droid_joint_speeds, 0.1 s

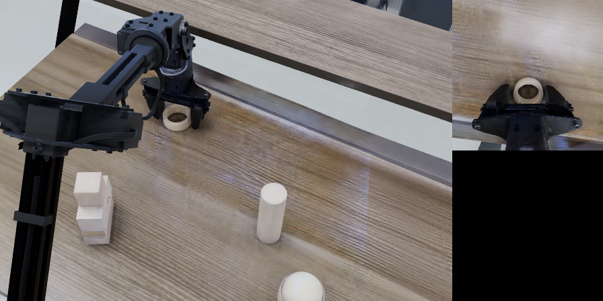R joints 15 50 -30 1 70 4, 443 120 16, 2 0 -100, -16 99 0, 51. Camera 17 -181 588, 55 28 -79, 46 -89 0

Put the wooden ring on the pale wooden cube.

[0.00, 0.00, 0.00, 0.00, 0.00, 0.00, 0.45]
